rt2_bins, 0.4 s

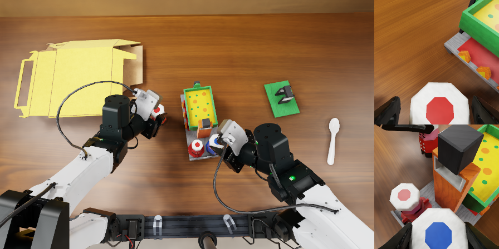R 226 -64 116, 47 63 -62, 80 -60 -1, 44. L 336 117 87, 63 -47 -62, -59 -81 2, 63. Camera 61 29 791, 31 -1 -95, -2 -100 0

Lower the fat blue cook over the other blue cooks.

0 130 130 128 128 128 128 165 128 128 128 128 128 128 85
